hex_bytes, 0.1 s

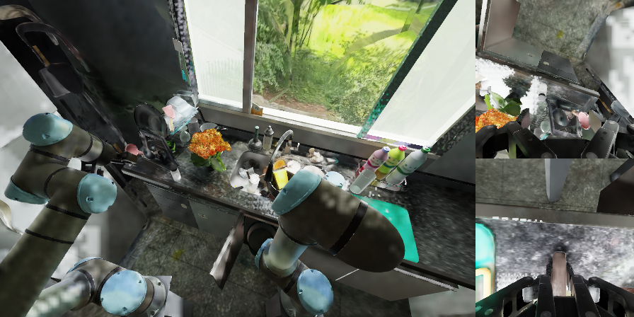R 370 944 448, -5 100 2, -96 -5 27, 23. L -422 559 463, -1 90 43, -100 0 -2, 88. Camera 959, 0 75 66, 100 0 0

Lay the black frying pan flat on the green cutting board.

7F6806786800800800FFF800800800800800800000
